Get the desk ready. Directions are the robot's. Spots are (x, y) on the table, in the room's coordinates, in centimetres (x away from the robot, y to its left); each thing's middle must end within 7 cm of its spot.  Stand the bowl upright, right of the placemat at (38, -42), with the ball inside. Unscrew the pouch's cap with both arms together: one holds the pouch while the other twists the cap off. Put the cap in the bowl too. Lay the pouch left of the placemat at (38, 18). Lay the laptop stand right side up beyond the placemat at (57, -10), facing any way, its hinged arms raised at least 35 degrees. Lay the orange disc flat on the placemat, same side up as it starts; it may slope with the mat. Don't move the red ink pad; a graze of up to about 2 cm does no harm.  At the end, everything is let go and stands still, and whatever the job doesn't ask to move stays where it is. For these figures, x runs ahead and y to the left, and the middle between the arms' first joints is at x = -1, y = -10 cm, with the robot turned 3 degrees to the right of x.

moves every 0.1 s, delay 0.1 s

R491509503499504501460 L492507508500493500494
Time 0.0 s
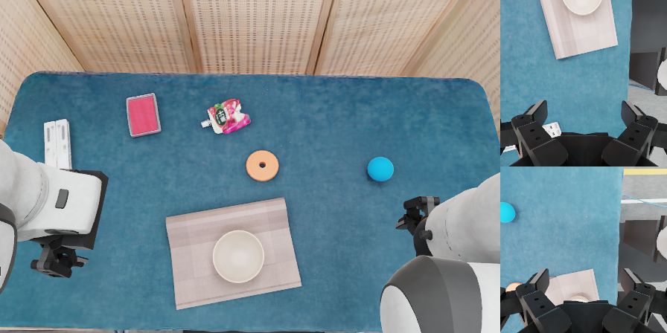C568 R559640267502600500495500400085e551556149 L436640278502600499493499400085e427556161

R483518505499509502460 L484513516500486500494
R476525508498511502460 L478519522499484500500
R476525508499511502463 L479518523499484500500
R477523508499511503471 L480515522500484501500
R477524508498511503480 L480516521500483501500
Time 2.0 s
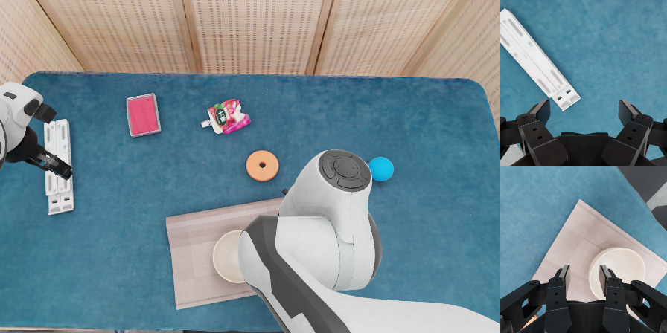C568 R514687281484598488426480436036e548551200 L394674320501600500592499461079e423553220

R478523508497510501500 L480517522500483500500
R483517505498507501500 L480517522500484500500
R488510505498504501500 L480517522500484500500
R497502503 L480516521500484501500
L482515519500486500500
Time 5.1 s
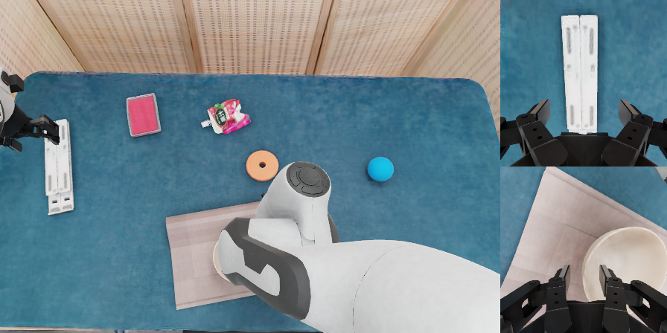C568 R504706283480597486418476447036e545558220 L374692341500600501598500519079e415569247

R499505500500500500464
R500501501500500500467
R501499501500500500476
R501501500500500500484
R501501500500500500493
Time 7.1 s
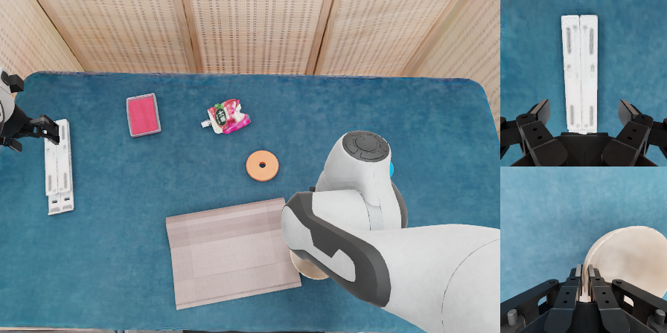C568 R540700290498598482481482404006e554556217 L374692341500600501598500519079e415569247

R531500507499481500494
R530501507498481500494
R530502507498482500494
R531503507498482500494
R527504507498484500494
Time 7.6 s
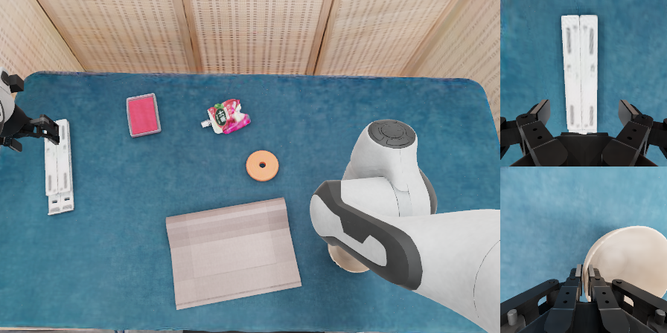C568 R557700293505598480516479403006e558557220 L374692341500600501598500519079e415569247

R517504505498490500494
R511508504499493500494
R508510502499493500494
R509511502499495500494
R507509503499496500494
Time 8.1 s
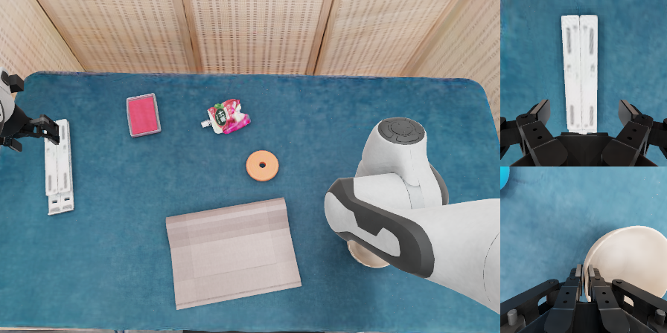C568 R565704294509597478532477408006e560559224 L374692341500600501598500519079e415569247

R505506503500496500494
R504505502500497500494
R505506501500497500494
R503504501
R501505502
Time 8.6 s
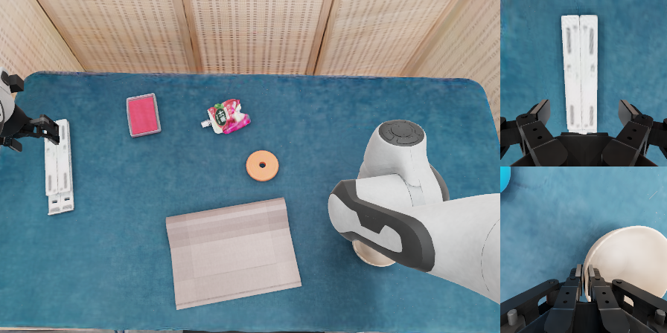C568 R568707295510597478537476410006e561561226 L374692341500600501598500519079e415569247

R499506501
R499505501
R500503501
hold
hold
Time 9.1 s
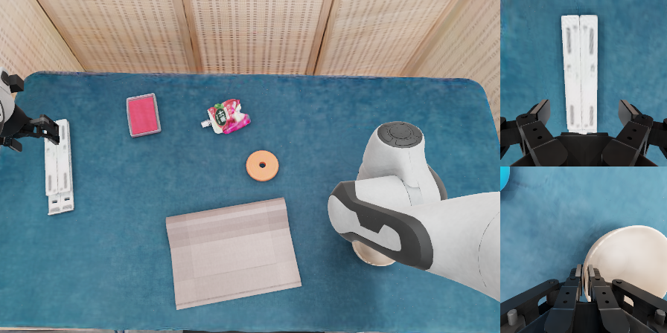C568 R568709295510597478538476411006e562562228 L374692341500600501598500519079e415569247

hold
R500501501500500500524
R500501500500500500524
R500501500500500500523
R499499500500500500515
R499493501500500500506
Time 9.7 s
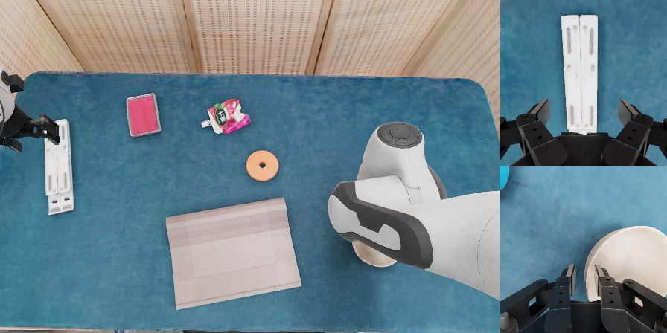C568 R568709295510597478538476411027e562562228 L374692341500600501598500519079e415569247

R499488502
R493473507
R485462513500502501500
R475472516502503501540
R470491516502504501540
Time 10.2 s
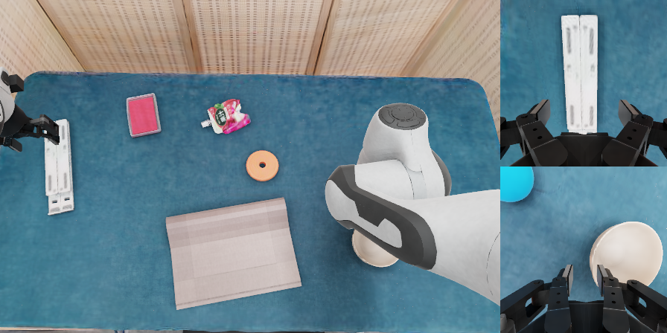C568 R564698300510597480536477410032e560559224 L374692341500600501598500519079e415569247

R470507514502504501540
R471506517503505501540
R471502517504505501536
R470504515503504501527
R469506516502504501519
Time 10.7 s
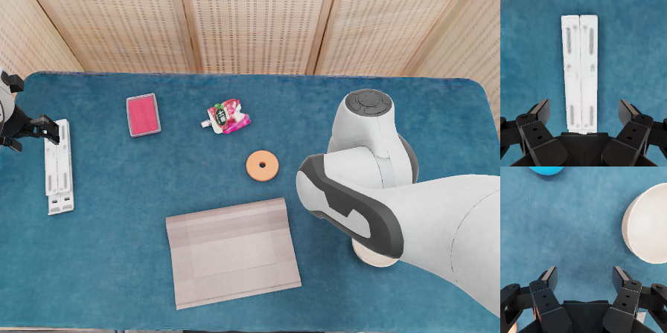C568 R549698308508599485529483406070e556561227 L374692341500600501598500519079e415569247

R470506517502505501511
R471505516503505501500
R470506515503504501500
R470506516503504502500
R471505517503505501500
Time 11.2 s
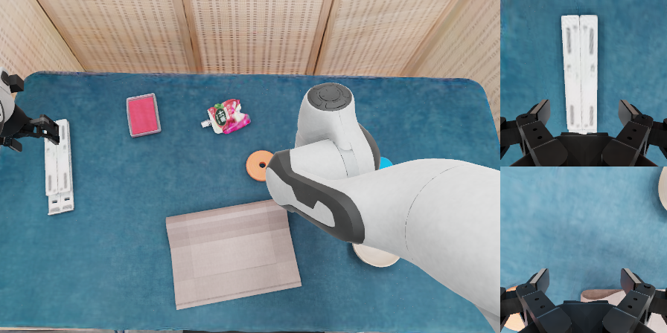C568 R533701317506599489522488403085e552565233 L374692341500600501598500519079e415569247

R471505516503505501500
R470505516503504501500
R471506516503504501500
R472507517502505501500
R474506516502505501500
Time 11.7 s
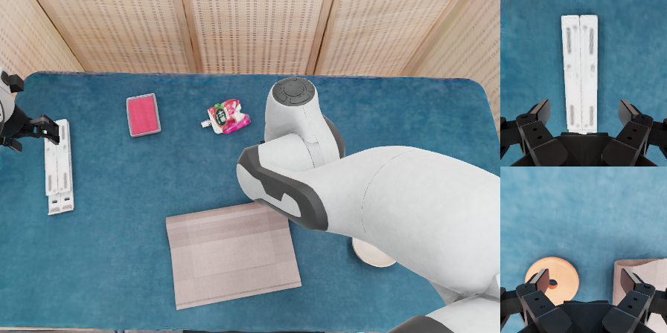C568 R517704326503600495514494401085e548571239 L374692341500600501598500519079e415569247

R476504515502503501500
R484503510502502501500
R488502508502502500500
R489502507501502500500
R488502506501502500500
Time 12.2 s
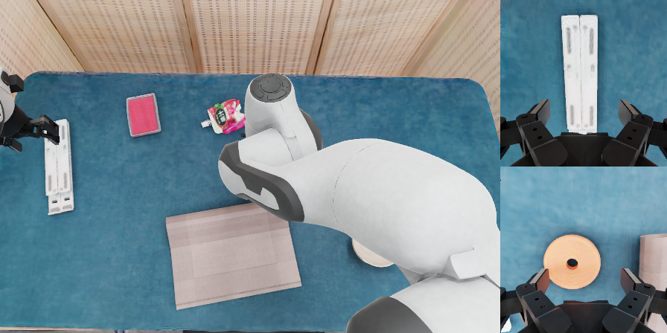C568 R508706332501600498508498400085e544575243 L374692341500600501598500519079e415569247

R490502505
R494501504500501501500
R494501504501501501500
R494501503
R493501503500502500500
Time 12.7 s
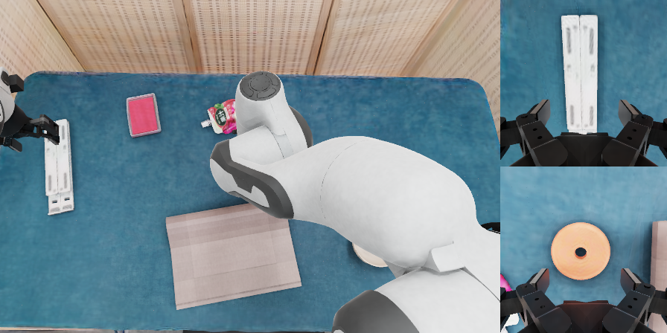C568 R503707334501600500507500400085e542577245 L374692341500600501598500519079e415569247

R493501504
R496500503
hold
hold
hold
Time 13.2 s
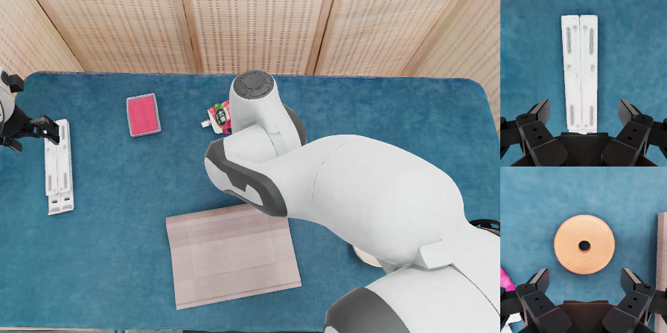C568 R501707336501600500505500400085e541579246 L374692341500600501598500519079e415569247

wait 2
R500511500 L499515500500499500500
R499523500 L498530499
R499526501 L497533500
R500518503 L497531501500499500500
R500508502 L497527502
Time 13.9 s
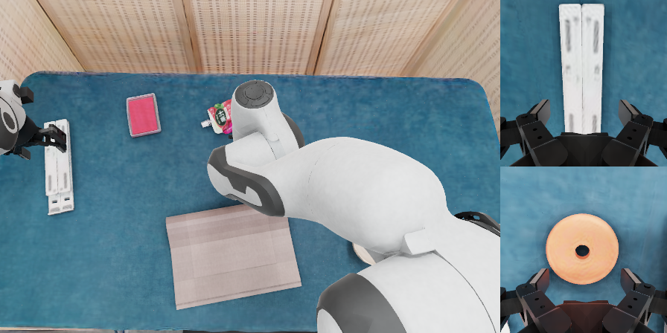C568 R501715335500600499505499400085e540583249 L373703340500600500598500521079e414574252

R500507502 L497527502
R500507501501500500460 L499525502
R500503502501500500460 L501519501
R500500501501500500460 L501512501
R500501500500500500460 L500509501
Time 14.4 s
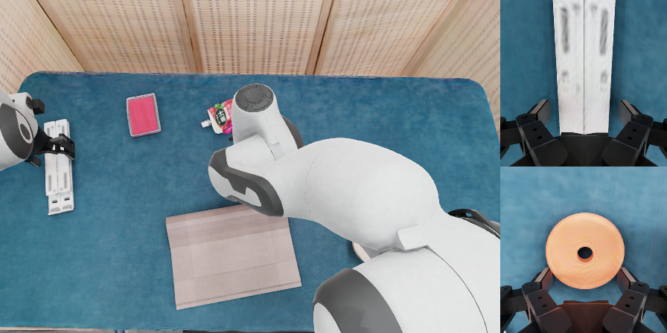C568 R501717336500600500505500400076e540584249 L372715340500600499598500521079e412580257

R500501500500500500460 L499502502501499500460
R500501501500500500460 L500499501501499500460
R500486496501503500490 L500500500500500500460
R499472491500506500490 L501500500500500500460
R499467487500505500490 L501501500500500500460
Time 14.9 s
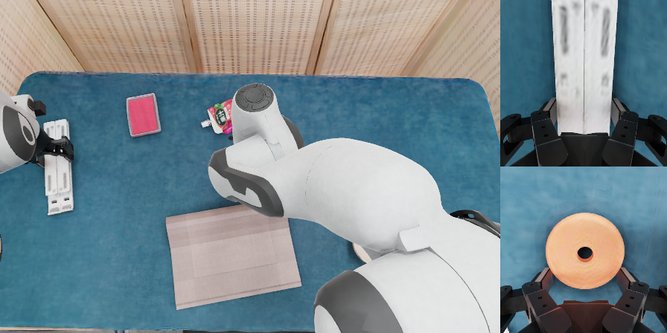C568 R501715335500600500502500400076e540582248 L372717341500600500598500522059e412581257

R499472482499508500490 L501495500500500500460
R499480478500512500490 L502489500500500500460
R500481472500515500490 L513481499500504500490
R498479471500516500490 L524477498500508500490
R499487468500517500490 L533482497500510500490
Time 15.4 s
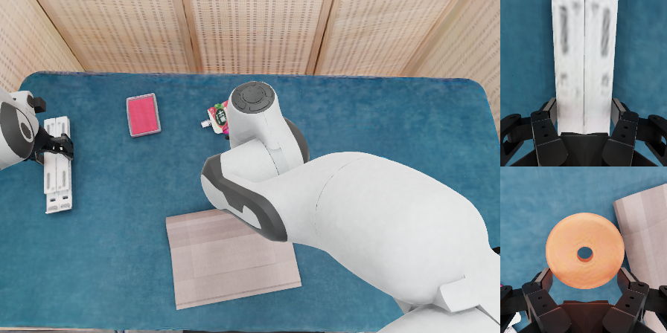C568 R500701325501600500480500402076e540570237 L375712341500600500598500518059e413578256

R499494468500518500490 L532488497500511500490
R499500467500518500490 L530492497500511500490
R498501468500519500490 L531491498500511500490
R498503468501519500490 L533491498500512500490
R499505467501518501490 L533492497500512500490
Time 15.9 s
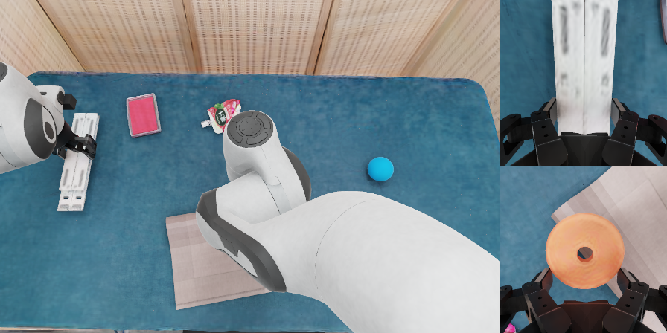C568 R499699309501600499448500415076e539562226 L393706340500600500600500496059e419572251

R499507467500518501490 L531493497500511500490
R500507468500518500490 L531493498501511501490
R498509469500519500490 L532492498501511501490
R498510467501519500490 L533492498500511500490
R499513468500518500490 L532492498500511500490
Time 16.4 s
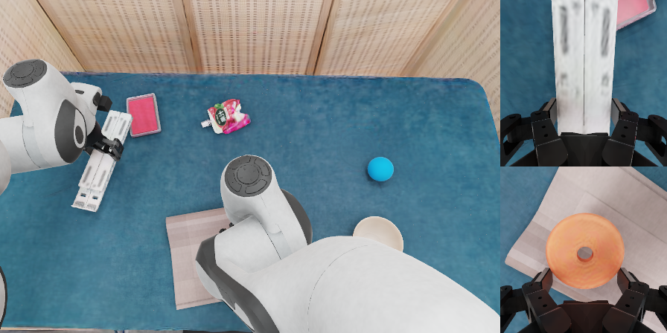C568 R498703292501600499421500438076e538559220 L411703339500600500597500475059e424568247

R499513473500515500490 L528493498500510500490
R499509484500509500490 L518495497500507500490
R500510491501506500490 L513496498500505500490
R501512494500505500490 L511496499500505500490
R500514493500503500490 L516496499500505500490
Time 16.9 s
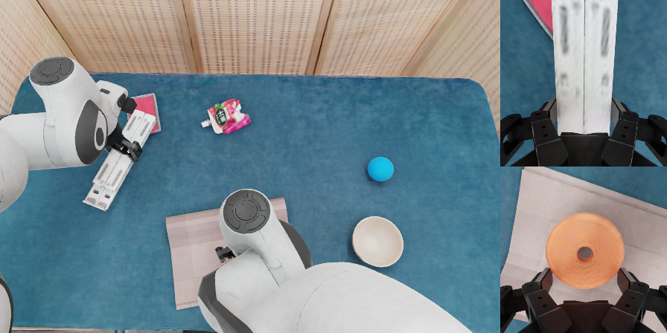C568 R498709282501600499410500456076e536558218 L423701338501600500592500461059e427566245

R499510495500503500490 L514496498500505500490
R500506497 L508496499500504501490
R500506497500502500490 L505497499
R500507497 L507497499500502500490
R500506497500502500490 L506497499
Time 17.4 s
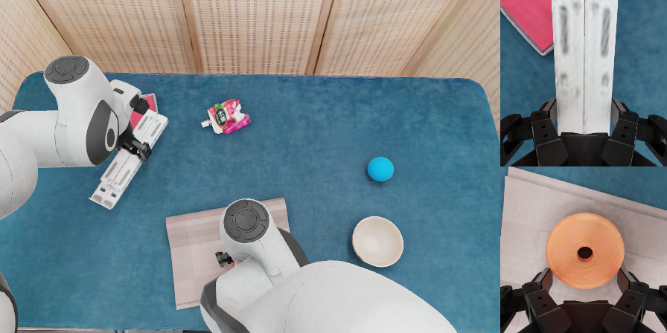C568 R498713279501600499408500460076e534560220 L429699338500600500589500455059e429565245

R500506498 L505497499500502500490
R500506500 L505497499500502500490
R500505500 L504498499
R500502501 L501498499
L498498499
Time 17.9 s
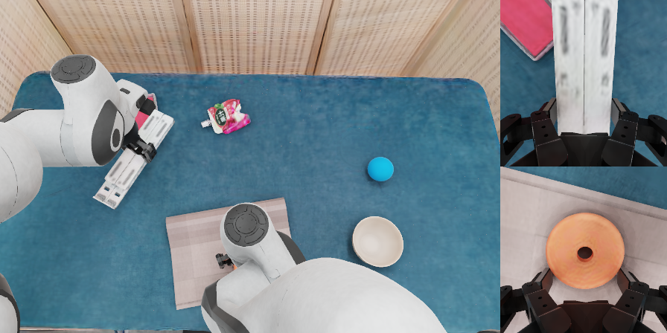C568 R498716279501600499408500461076e533562222 L431699338501600500588500452059e430565244

L499498499
hold
hold
hold
R500499499500500500514 L515499499500506500490
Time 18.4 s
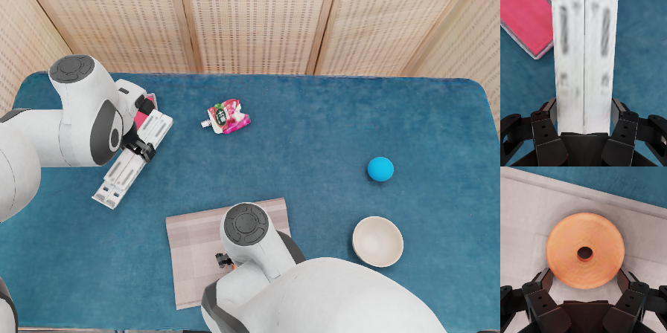C568 R498716279501600499408500461076e533562222 L431699338500600500588500452059e430565244

R500499499500500500509 L530498499500511500490
R500500499500500500509 L535497498500510500490
R502492500 L532498499500510500490
R502483501 L528499499500511500490
R502478501 L533499499500512500490
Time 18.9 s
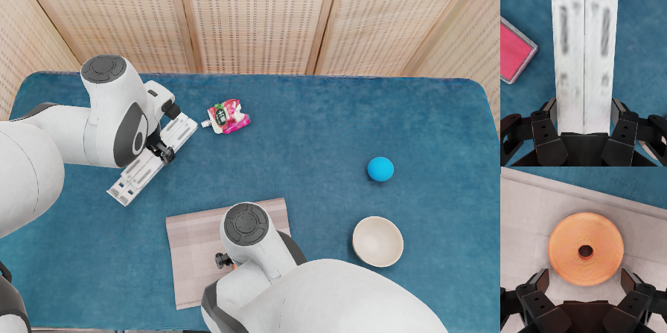C568 R498714279501600499408500461085e534561221 L445698337500600500578500437059e433564243

R513482507 L535500499500512500490
R524488513 L534501500500511500490
R531490518 L532503500500511500490
R529491517500499500494 L533504500500511500490
R526493516500499500494 L534505500499512500490
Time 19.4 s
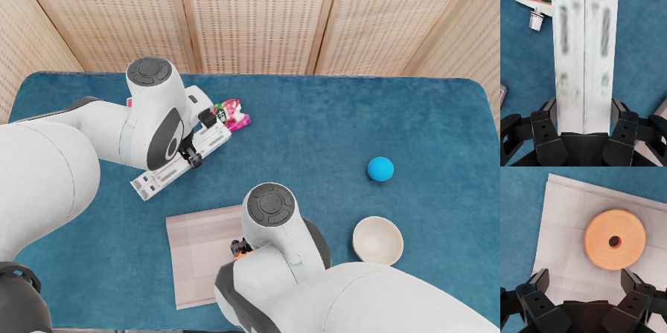C568 R508706285501600500408501461084e540557216 L463698335500600500562500421059e438565244

R527495517 L533505501499512500490
R529496519 L533507501500511500490
R529496518 L533509500500511500490
R528496517 L532511500500511500490
R528497518 L532513502500510500490
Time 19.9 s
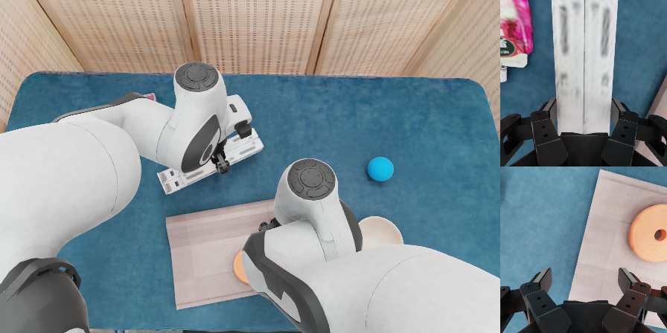C568 R524703294501600500408501461079e544556217 L481701334500600500543500409059e443569247

R528497519 L531514502500510500490
R528498519 L531515500500511499490
R529498518 L524519501500508499490
R528497518 L516522502501505500490
R527497518 L513524502501505500490
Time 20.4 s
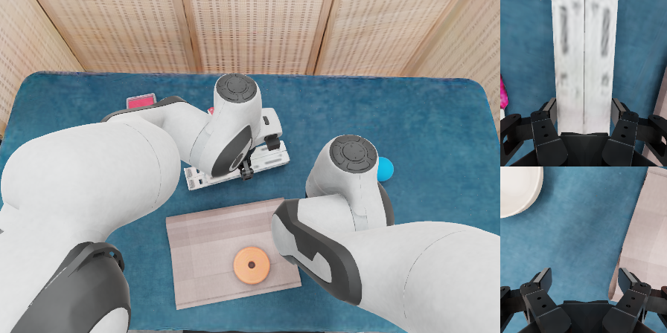C568 R539701303501600500408501461079e548557220 L496710333500600499526499403059e448575253

R528497519 L509517501
R529498519 L503510502
R528498519 L498506503
R528497519 L500504502
R528497519 L502503500
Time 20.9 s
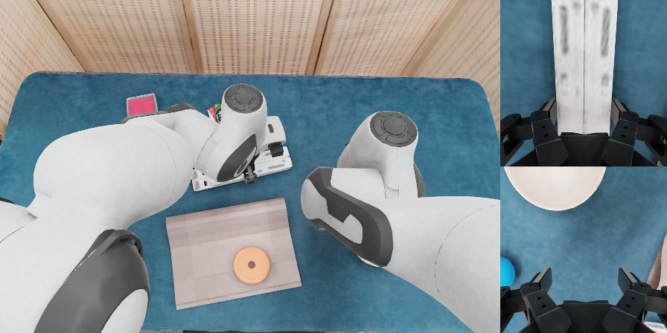C568 R555699312501600500408501461079e552559224 L498716334500600500523500403059e450580256

R528497518
R528498518
R528498519
R528498519
R527499518
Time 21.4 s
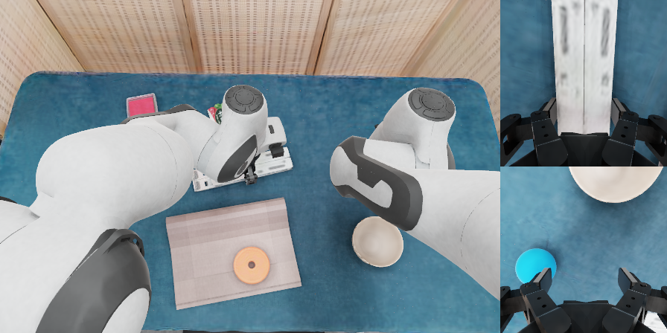C568 R570697321501600500408501461079e556562229 L498717333500600500523500403059e451580256

R522500515
R518501513
R515501510
R512500509
R507500505
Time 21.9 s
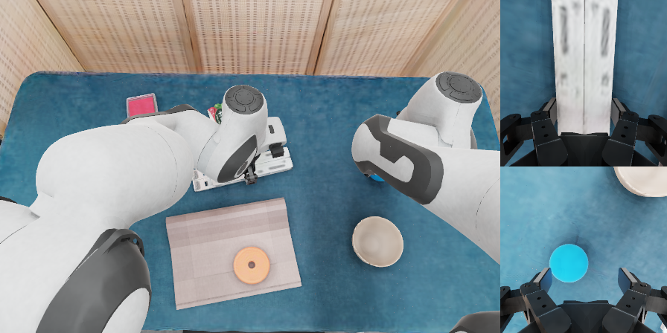C568 R581697327501600500408501461079e559566233 L498717334500600500523500403059e451580256

R505503504
R505505504
R507505505
R507504505
R505504504
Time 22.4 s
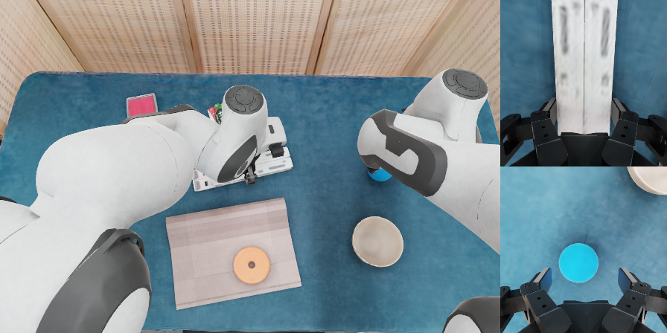C568 R584698329501600499408501461079e560567235 L498717334500600500523500403059e451580256

R505504505
R504503504
R502501502
hold
hold
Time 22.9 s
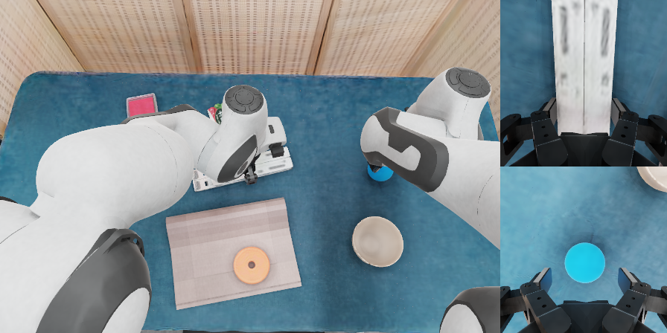C568 R586699331501600499408501461079e561569237 L498717334501600500523500403059e451580256

hold
R499516501 L500498500500500500514
R499531501 L500496500500500500512
R500527502 L500496500500500500512
R501517503 L499494500499500500505
R500508502 L498493499
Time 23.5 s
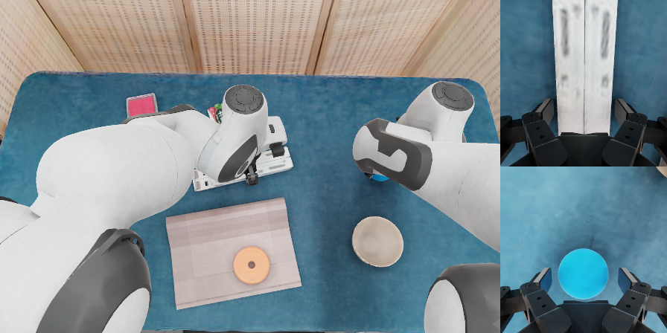C568 R585709330501600499408501461079e561573242 L499716334501600500523500403071e451580256

R500511500 L498494499
R500512500 L498496498
R501504502501500501460 L499497498500500501460
R501500502500500501460 L498497499500500501460
R501500501500500500460 L498497499500500501460
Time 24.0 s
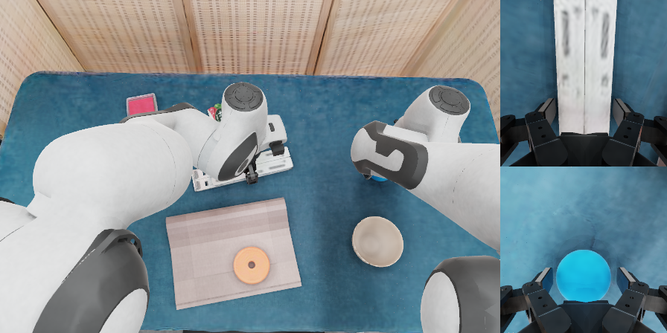C568 R586712331500600499408500461072e561575243 L499715334501600500523499403063e450580256

R499501500500500500460 L498498499500500501460
R499501500500500500460 L499498499500500501460
R501501500500500500460 L499498500500500501460
R501495500500500500460 L499495500501500496490
R500489500500500500460 L499493500502500492490
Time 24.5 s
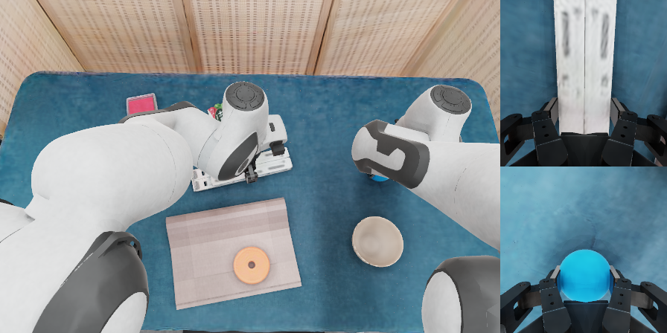C568 R586712331500600499408500461051e562574242 L499714334501600500523500403058e449579255

R498478492 L497488498503500485490
R497472483 L496485497504500482490
R496473474 L495483497505500480490
R495478472 L494485496504501481490
R495482470 L495485497504501480490
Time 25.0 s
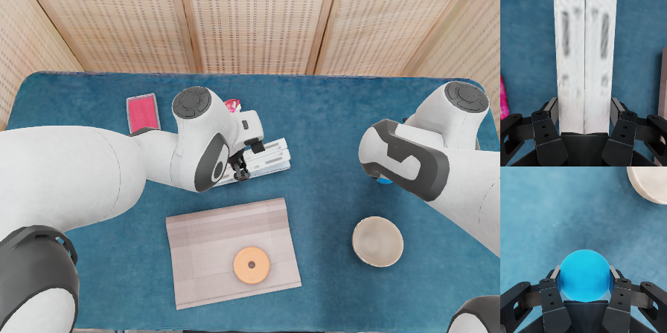C568 R584701324500600499408499461051e561566234 L497708334528596507523500403058e435574254

R495482470 L495485498505500480490
R495483469 L493486498505500480490
R495485468 L493487496505500480490
R494489467 L493488498505500482490
R494490466 L493489499504500485490
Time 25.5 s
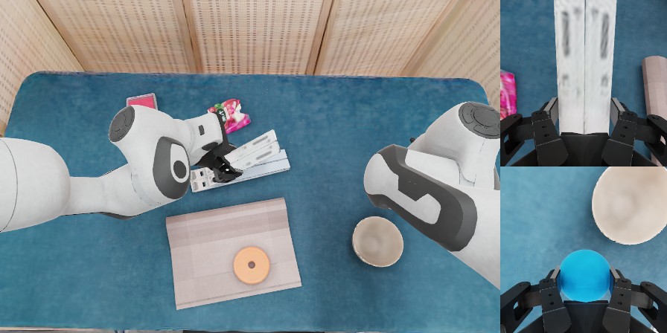C568 R581692308500600499408499461051e559557219 L492700332558580513523499403058e408578254

R494491467 L496491498503500487490
R495494467 L500494499502500492490
R494497466 L501497500502500497490
R494500466 L502499501
R494509470 L502499501
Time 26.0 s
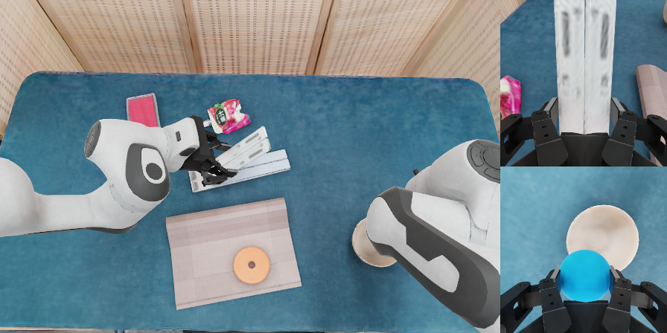C568 R578690291500600499408499461051e559551205 L491698332569570516523500403058e392586253

R496518475 L499499501
R497522479 L499499501
R499512489
R500510498
R501512501
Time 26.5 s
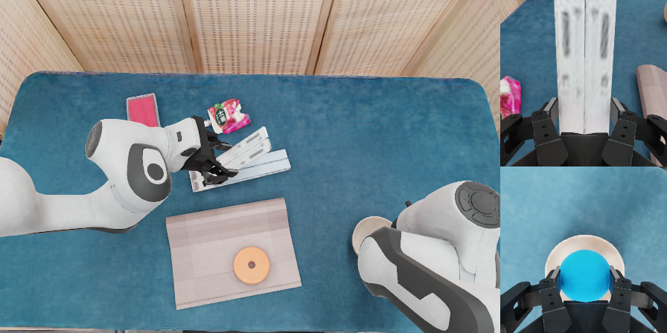C568 R576697281500600499408500461051e559551202 L491698332569570516523500403058e392586253

R500517500
R499513501
R499508501
R499507501
R500508500
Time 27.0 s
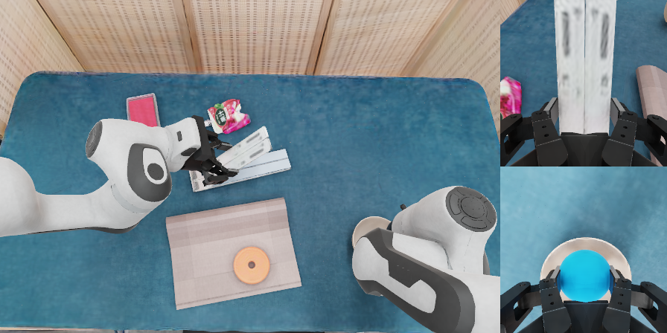C568 R576703280500600499408500461051e559553208 L491697332569570516523500403058e392586253

R499506501
R499505501
R499505501
R500505501
R500502501
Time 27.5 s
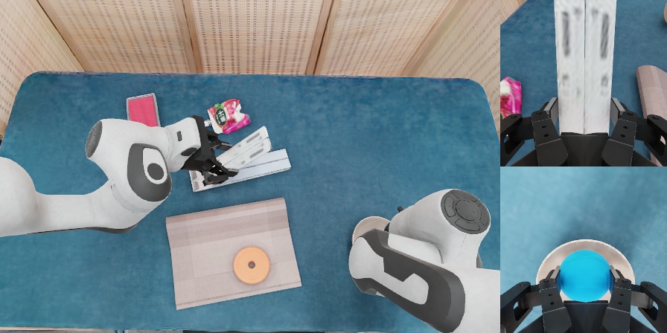C568 R576706280500600499408500461051e559554212 L491697332569570516523500403058e392586253

hold
hold
hold
hold
R500499500500500500516 L500500500500500500518
R500499500500500500516 L500500500500500500518
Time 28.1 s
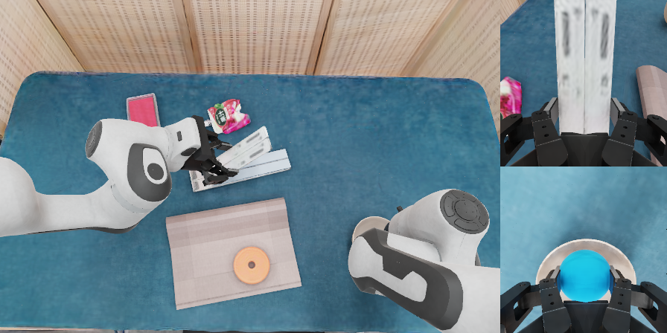C568 R576706281500600499408500461051e559554212 L491697332569570516523500403058e392586253

R500500500500500500516 L500500500500500500518
R500500500500500500511 L500500500499500500512
R499480500 L489487503498500503500
R499460500 L478474507497499506500
R489455500501505504500 L483473518496498511509
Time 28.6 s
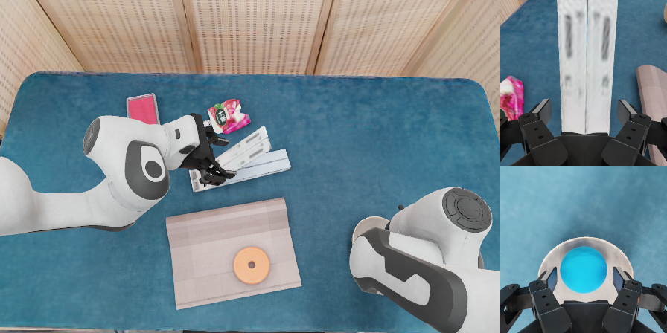C568 R576702281500600500408500461067e559553209 L488695333567572516524499403076e395583252

R481469499501510507500 L498483525494498514509
R473484501500511509493 L511495533494498515506
R471483504500512509493 L509498535494498516500
R470478505500513510495 L500503534494497516500
R470480503500513511500 L500506534494497516500
